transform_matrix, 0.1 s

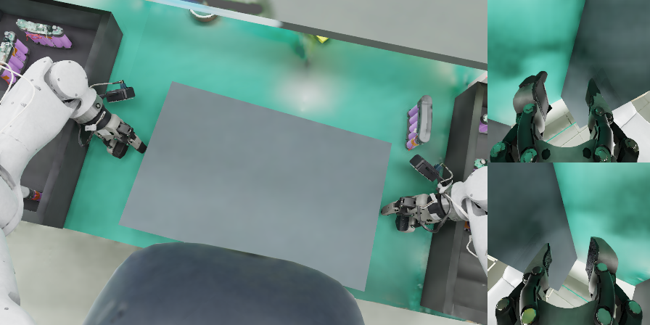R 363 -328 64, -21 53 -82, -18 -85 -50, 48. L 382 322 64, -26 -52 -81, 13 -85 51, 49. Camera 193 -3 1068, 21 5 -98, 23 -97 0
right matrix: 0.961 -0.177 -0.213 0.363 -0.037 -0.846 0.532 -0.328 -0.274 -0.504 -0.819 0.064; gripper: 0.048
left matrix: 0.959 0.126 -0.256 0.382 -0.027 -0.854 -0.520 0.322 -0.284 0.505 -0.815 0.064; gripper: 0.049

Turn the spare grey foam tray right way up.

right matrix: 0.962 -0.171 -0.215 0.361 -0.032 -0.847 0.530 -0.316 -0.272 -0.503 -0.820 0.065
left matrix: 0.959 0.122 -0.257 0.383 -0.031 -0.854 -0.520 0.309 -0.283 0.506 -0.815 0.065; gripper: 0.048
